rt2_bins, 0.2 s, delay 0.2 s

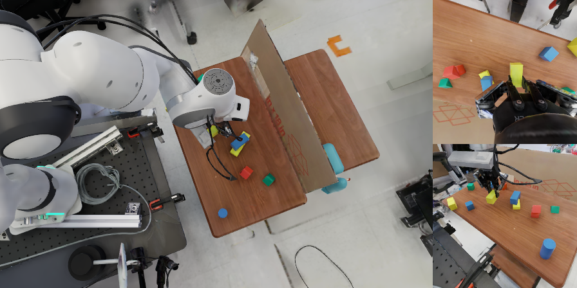R 555 59 55, 0 -1 -100, -31 95 -1, 29. Camera 447 -238 1029, 8 24 -97, 95 -31 0

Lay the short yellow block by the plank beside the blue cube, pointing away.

0 128 128 126 128 128 125 255
